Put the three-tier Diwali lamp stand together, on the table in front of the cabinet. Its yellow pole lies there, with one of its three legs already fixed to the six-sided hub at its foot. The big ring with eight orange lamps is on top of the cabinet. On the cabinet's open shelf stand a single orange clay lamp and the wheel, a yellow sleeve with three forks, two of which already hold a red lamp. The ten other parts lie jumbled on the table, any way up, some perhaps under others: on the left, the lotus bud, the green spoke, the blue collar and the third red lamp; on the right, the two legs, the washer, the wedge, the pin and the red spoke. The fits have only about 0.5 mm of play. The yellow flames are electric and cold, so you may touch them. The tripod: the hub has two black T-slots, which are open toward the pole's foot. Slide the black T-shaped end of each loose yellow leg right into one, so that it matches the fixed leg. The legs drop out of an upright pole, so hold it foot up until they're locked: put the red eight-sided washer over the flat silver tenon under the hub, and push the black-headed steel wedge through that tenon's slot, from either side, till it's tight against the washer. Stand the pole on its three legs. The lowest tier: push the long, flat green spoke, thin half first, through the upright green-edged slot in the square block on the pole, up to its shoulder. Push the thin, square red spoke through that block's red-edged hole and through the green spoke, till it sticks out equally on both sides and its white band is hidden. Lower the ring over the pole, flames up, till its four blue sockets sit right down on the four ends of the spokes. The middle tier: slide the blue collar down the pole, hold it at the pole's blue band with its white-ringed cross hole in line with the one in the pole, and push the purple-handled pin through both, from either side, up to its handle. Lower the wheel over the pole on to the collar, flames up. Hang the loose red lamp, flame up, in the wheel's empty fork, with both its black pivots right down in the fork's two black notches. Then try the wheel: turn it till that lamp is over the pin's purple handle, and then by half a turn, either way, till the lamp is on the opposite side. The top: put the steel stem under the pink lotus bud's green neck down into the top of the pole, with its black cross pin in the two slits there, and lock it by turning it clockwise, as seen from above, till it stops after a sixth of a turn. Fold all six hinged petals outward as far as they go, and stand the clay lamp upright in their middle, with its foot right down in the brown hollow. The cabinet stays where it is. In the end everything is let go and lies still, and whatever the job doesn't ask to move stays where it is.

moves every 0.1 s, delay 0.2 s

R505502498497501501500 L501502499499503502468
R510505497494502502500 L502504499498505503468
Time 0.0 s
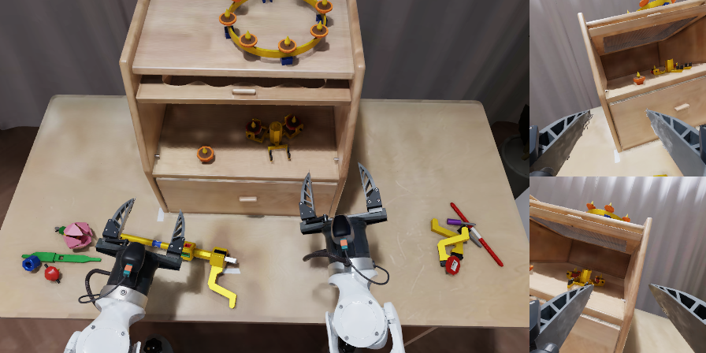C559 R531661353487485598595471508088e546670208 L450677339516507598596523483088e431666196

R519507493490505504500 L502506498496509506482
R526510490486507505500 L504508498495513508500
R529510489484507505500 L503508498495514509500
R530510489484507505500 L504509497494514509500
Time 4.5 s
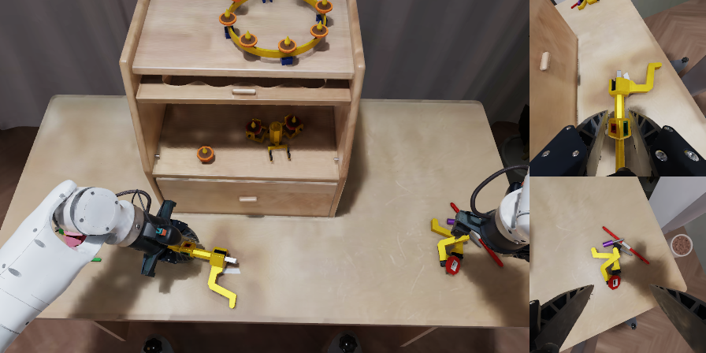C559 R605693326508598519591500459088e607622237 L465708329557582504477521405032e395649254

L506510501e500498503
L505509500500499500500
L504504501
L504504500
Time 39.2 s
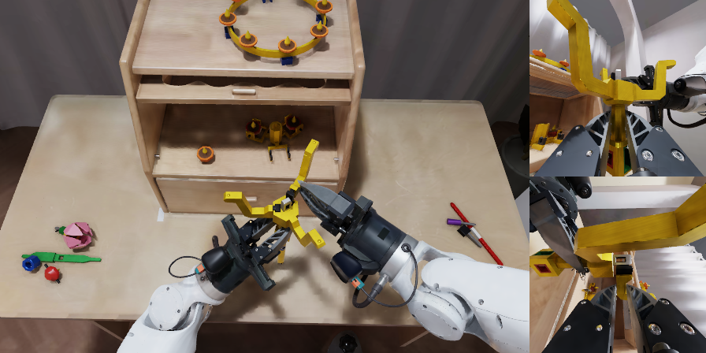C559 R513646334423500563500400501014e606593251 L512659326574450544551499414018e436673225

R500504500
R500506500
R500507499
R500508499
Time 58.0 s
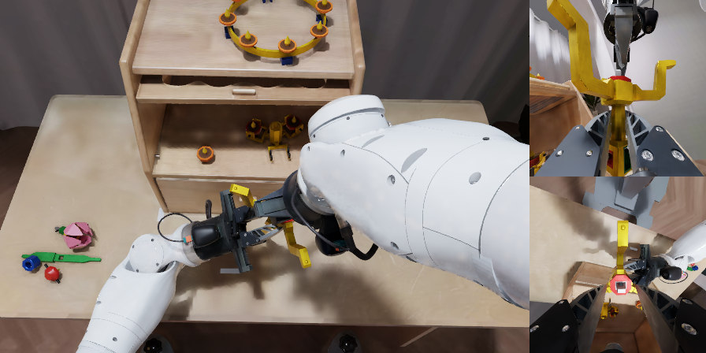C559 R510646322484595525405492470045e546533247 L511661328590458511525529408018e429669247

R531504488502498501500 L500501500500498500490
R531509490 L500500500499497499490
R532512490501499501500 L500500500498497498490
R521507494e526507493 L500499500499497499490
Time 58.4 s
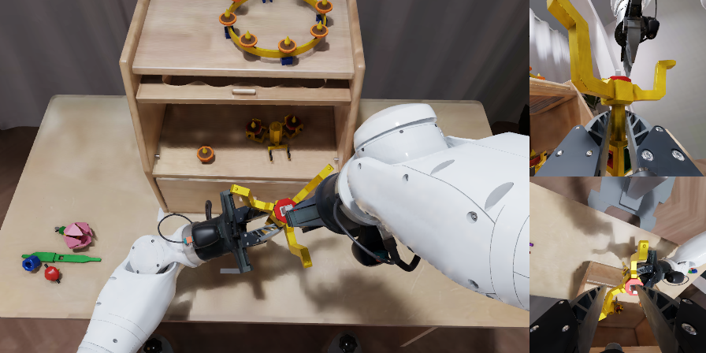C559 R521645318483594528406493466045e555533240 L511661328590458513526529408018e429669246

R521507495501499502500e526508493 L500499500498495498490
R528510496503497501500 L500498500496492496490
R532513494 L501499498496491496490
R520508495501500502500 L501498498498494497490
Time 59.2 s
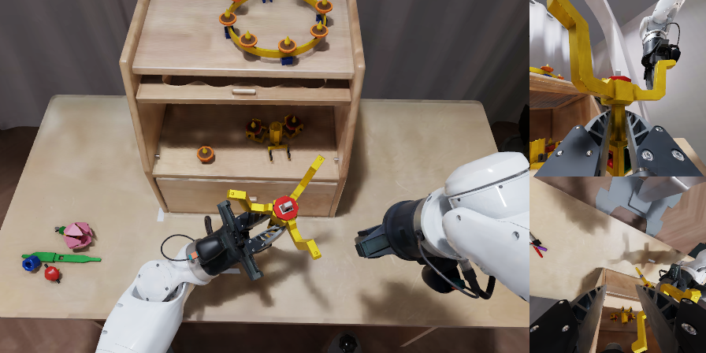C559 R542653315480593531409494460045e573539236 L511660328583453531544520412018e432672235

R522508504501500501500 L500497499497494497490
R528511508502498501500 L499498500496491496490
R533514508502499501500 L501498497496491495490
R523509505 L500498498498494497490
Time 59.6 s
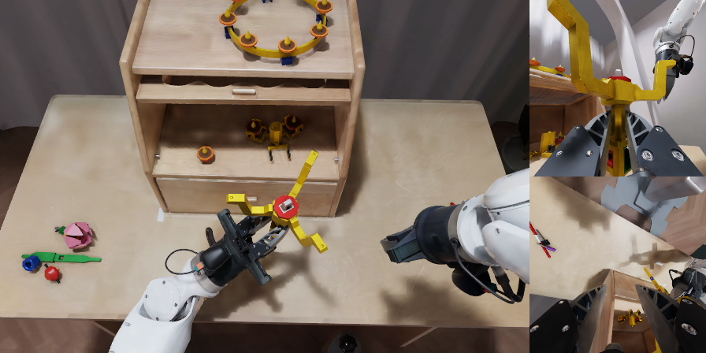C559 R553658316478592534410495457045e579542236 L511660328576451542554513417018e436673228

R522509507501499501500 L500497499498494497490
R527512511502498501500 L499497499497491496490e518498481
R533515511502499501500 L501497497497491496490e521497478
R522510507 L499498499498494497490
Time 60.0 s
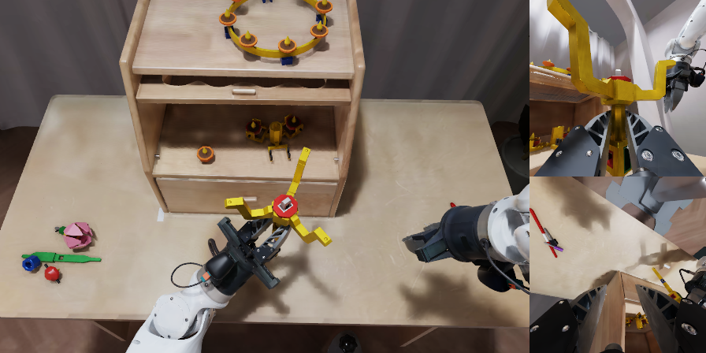C559 R563662319476591535411495454045e584546238 L512660327569450552563506423018e441673221

R522511509501499500500 L499498499499496498490
R525514513502498500500 L500498499499496499490
R530516514502499501500 L500498499498496499490
R521511509e505510512 L500498499499497499490
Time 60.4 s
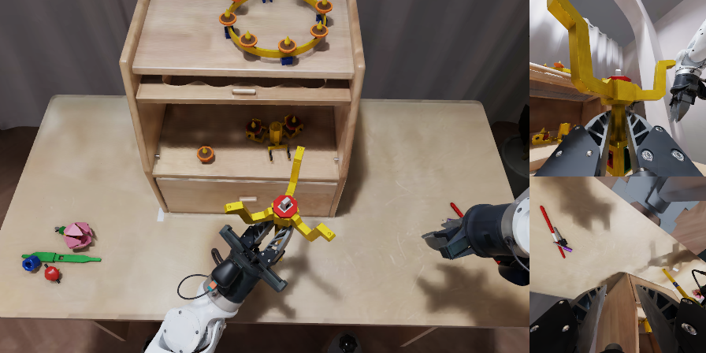C559 R573668323475590537413496451045e588551242 L512659327562449559569501428018e446672216

R522512509502499500500e505511513
R525516511502497500500
R529520513502498500500
R520513511
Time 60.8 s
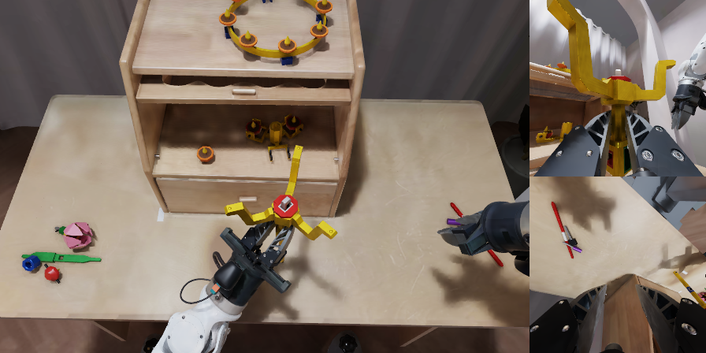C559 R583673327473588538414496449045e592557248 L512659327560449562572500430018e448672214

R518514509502499501500
R522517511503498501500
R528522511502498500500
R519514509
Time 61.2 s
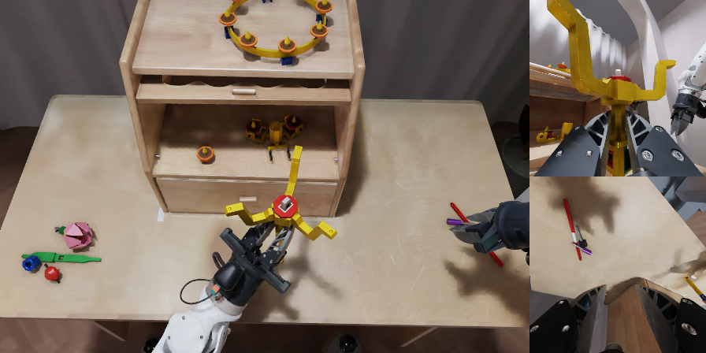C559 R592680332472587540416498446045e596566252 L512659327560449562572500430018e448671213

R518516507501499500500
R521521509502498501500
R527526508502498501500
R519517506
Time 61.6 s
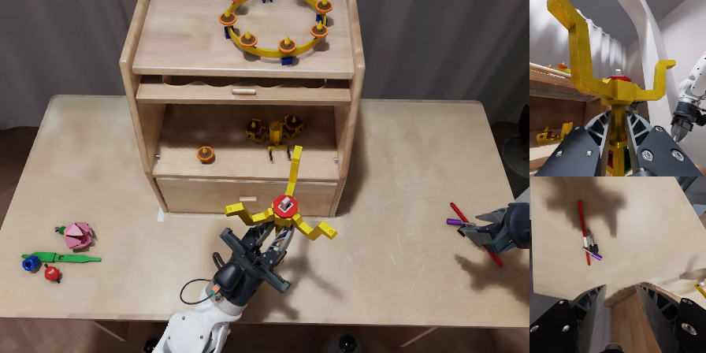C559 R600688335470586541418498443045e599575256 L512659327560449562572500430018e448671213

R517516504502499500500
R517517505503498500500
R518519503
R514515503501499500500
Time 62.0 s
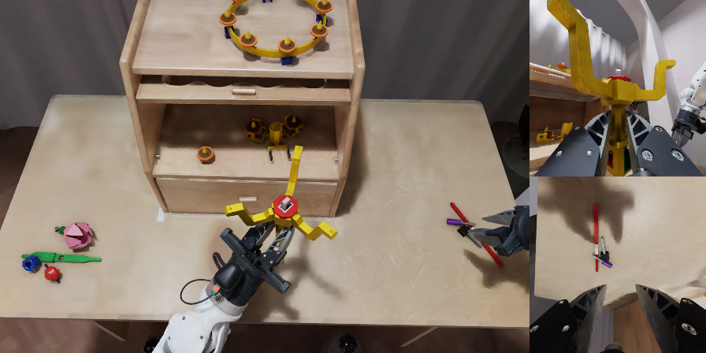C559 R608695338468584543420500441045e601585260 L512659326560449562572500430018e448671213

R511512503
R508508502
R506505502
R506504503501499500500
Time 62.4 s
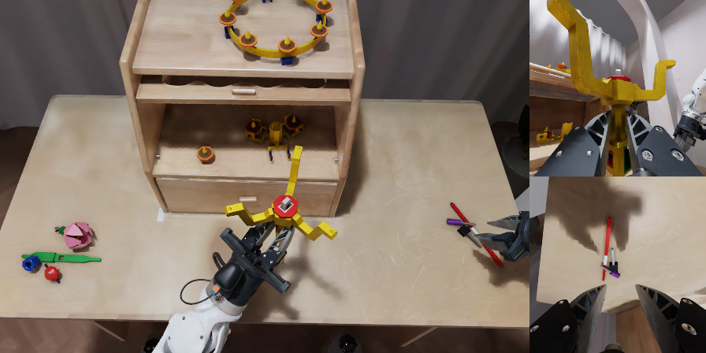C559 R613702339467584544420500440045e601593263 L512659326560449562572500430018e448671213

R506505503
R505505502
R505505502
R505504502501499500500
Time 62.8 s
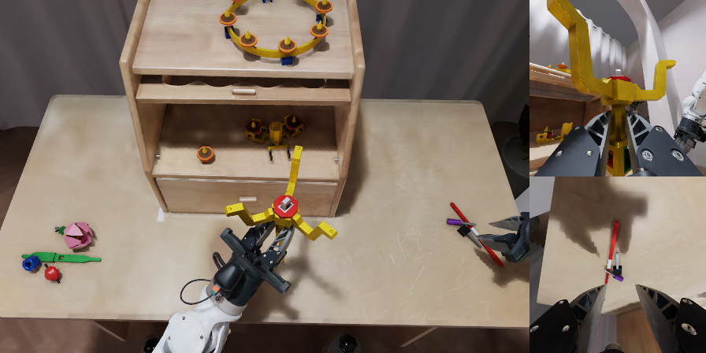C559 R615704339467584544421501439045e600597265 L512659326560449562572500430018e448671213

R503502501
R502501501
R500499502
R500498502
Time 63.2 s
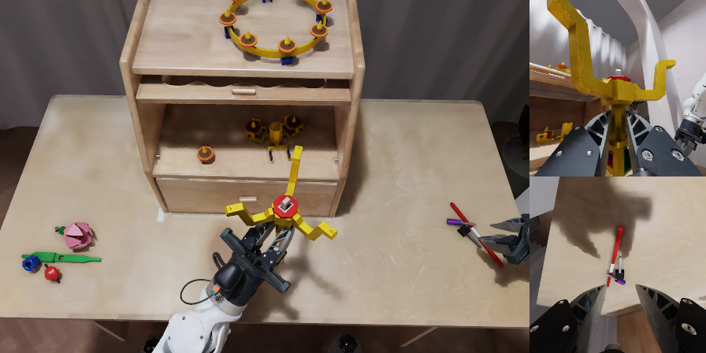C559 R617706339467583544421501438045e600600266 L512659326560449562572500430018e448671213

R500498502
R500498502
R500499502
hold
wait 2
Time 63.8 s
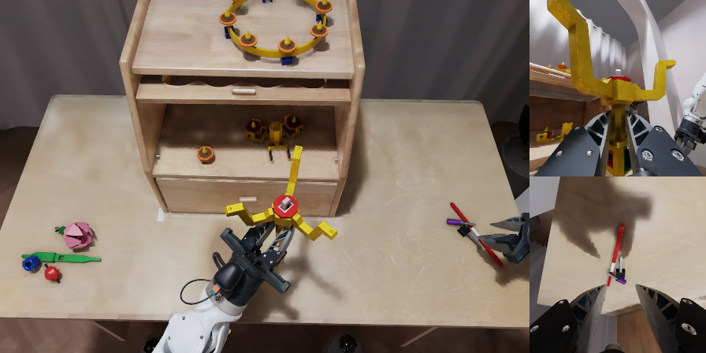C559 R617705340467583544421502438045e599600266 L512659326560449562572500430018e448671213

hold
R499503501500500501482
R497506502500500501482
R495513505500500500490
R494516507
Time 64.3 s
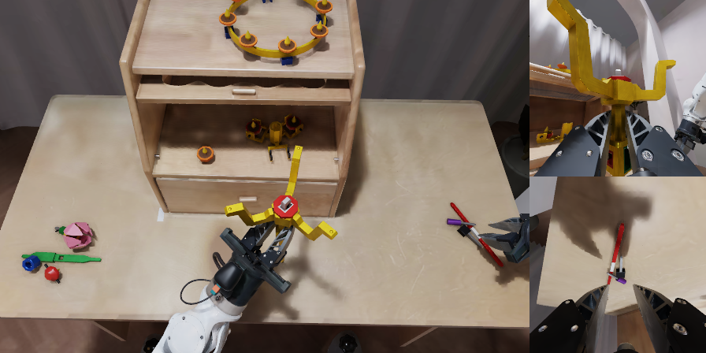C559 R616706340466583544421501438033e599601267 L512659326560449562572500430018e448671213

R496512504
R498510503
R498510505
R497510505
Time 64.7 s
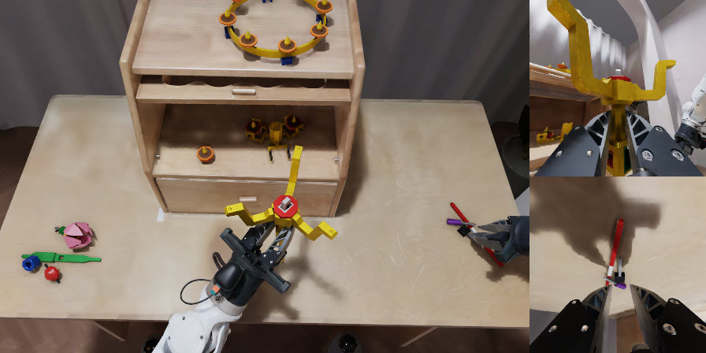C559 R614711342466583544421501438027e597606269 L512659326560449562572500430018e448671213

R498506502
R498505501
R498505503
R498506504
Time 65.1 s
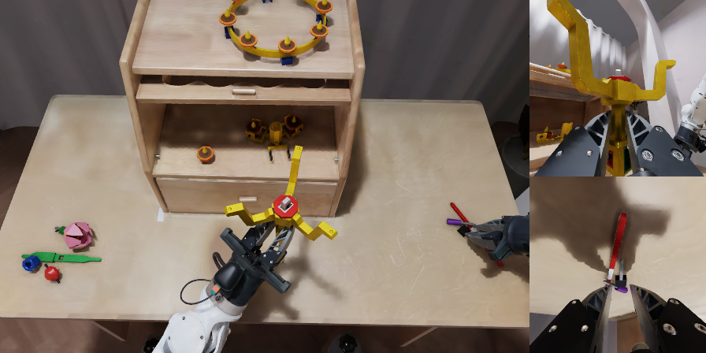C559 R613714344466583544421501438027e596609271 L512659326560449562572500430018e448671213

R499505502
R499505501
R498504502
R499502501
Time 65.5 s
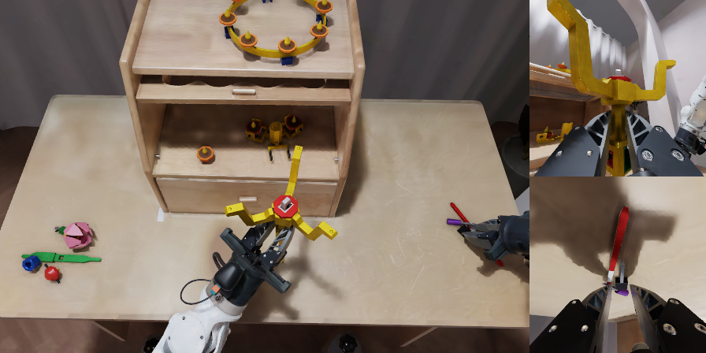C559 R613716345466583545421501438027e595611272 L512659326560449562572500430018e448671213

hold
hold
hold
R500500500500500501472
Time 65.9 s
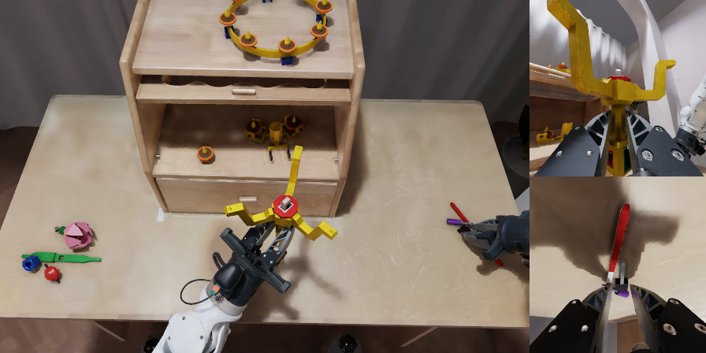C559 R612717345466583544421501438027e594612272 L512659326560449562572500430018e448671213

R500500500500500501472
R500501500500500500481
R500501500500500500481
R500501500500500500481
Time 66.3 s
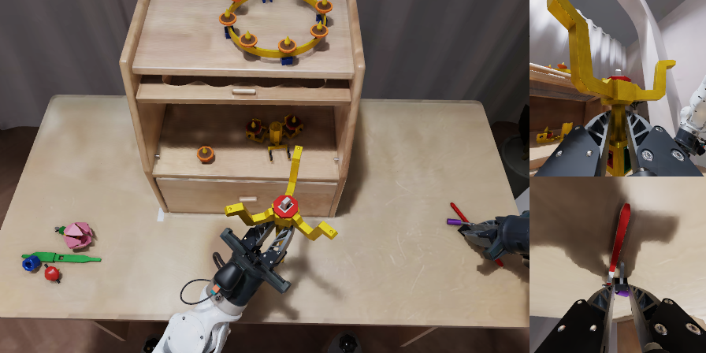C559 R612717345465583545421500438019e594612272 L512659326560449562572500430018e448671213

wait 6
R499496499
R499491499
R498478500
R495469501
R482459504500502500490
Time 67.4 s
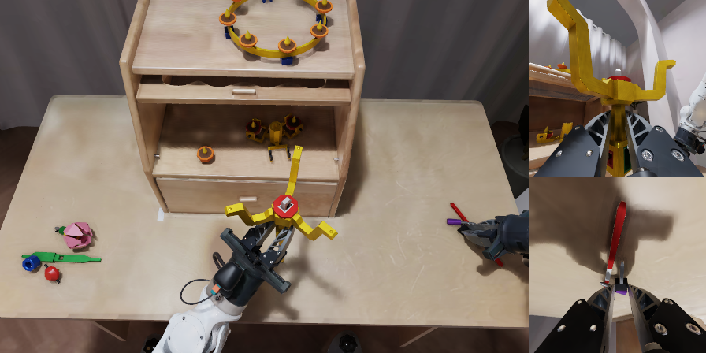C559 R612715345466583544422500438019e595608271 L512659326560449562572500430018e448671213

R472454504500502499490
R464449505501502499490
R463449503
R462448502500501500490e502459472
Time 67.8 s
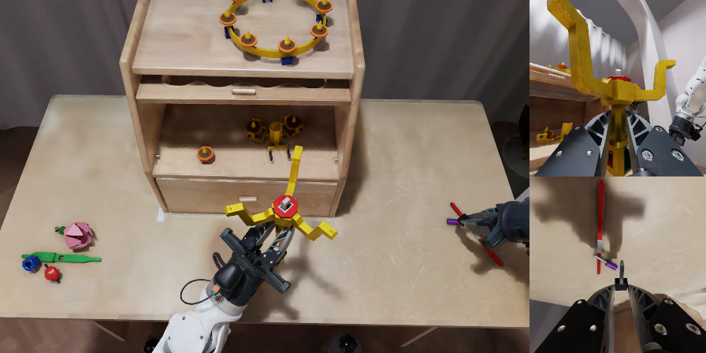C559 R604700345469585543420502440019e598590266 L512659326560449562572500430018e448671213

R463448503500502498490e498463474
R462447505
R462449503500501499490
R465450502
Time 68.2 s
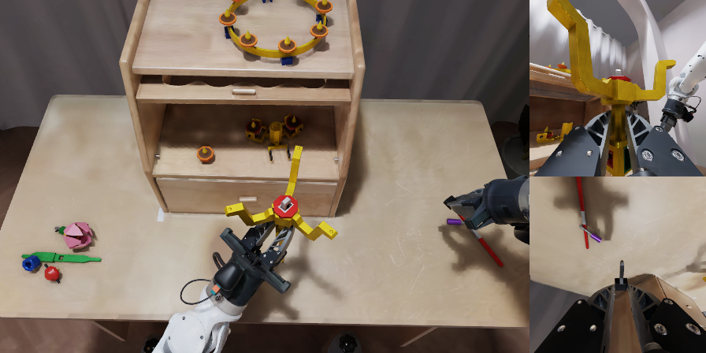C559 R589680345473586543418503442019e598572257 L512659326560449562572500430018e448671213

R465449502500501498490
R467449502
R466448503500500498490
R468447504500501498490
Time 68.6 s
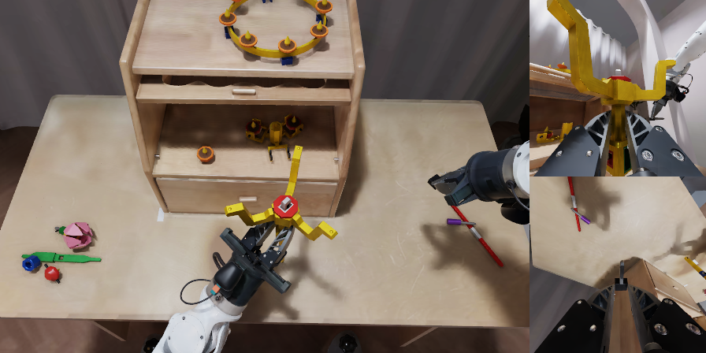C559 R575660345476587542417504445019e592559250 L512659326560449562572500430018e448671213

R467447504501501498490
R469447503501501498490
R470446503500500498490
R470445503
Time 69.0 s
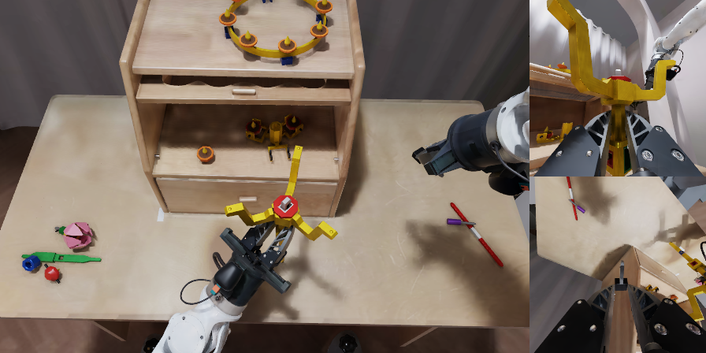C559 R562640345480589542416506447019e584548245 L512659326560449562572500430018e448671213

R471444504501500498490
R470446503
R468447503502498500490
R466467501502496501490
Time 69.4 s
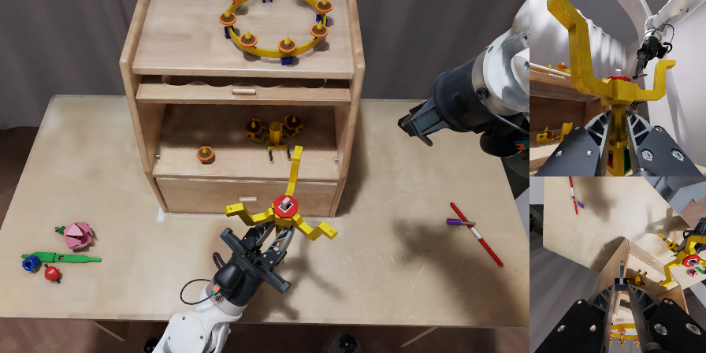C559 R551618346483590541415507447019e574541242 L512659326560449562572500430018e448671213

R464485499502495502490e477489498
R469495497501495502490e478490499
R474506496501496502490
R472516496501496503490
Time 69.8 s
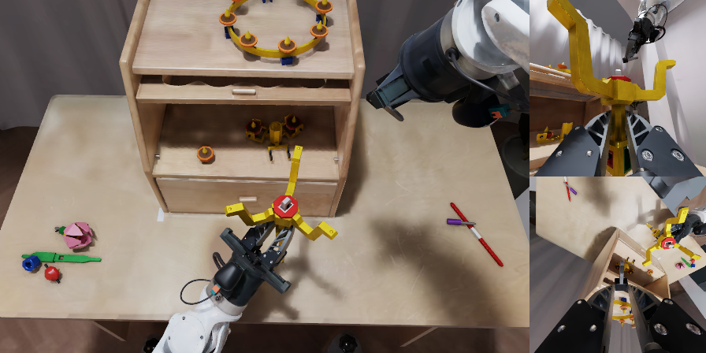C559 R536607345479589541418507443019e566536241 L512659326560449562572500430018e448671213

R470521495500495502490
R479514496500497502490
R480515496500497502490
R475520497501496502490
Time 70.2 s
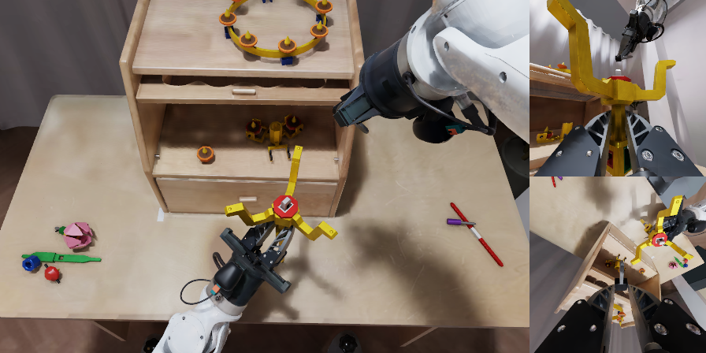C559 R526613344474587541421506438019e563535242 L512659326560449562572500430018e448671213

R471525495500496502490
R480517496499497502490
R480516496500497502490
R475520497501497503490
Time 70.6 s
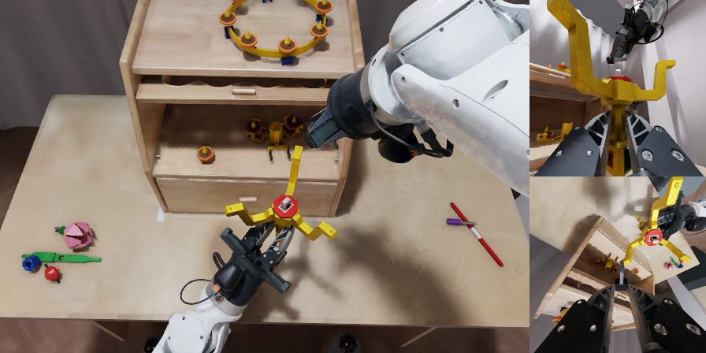C559 R517621343470586541424504435019e562536245 L512659326560449562572500430018e448671213

R472525494500496502490
R481517496
R480517496500498502490
R477519497500497503490
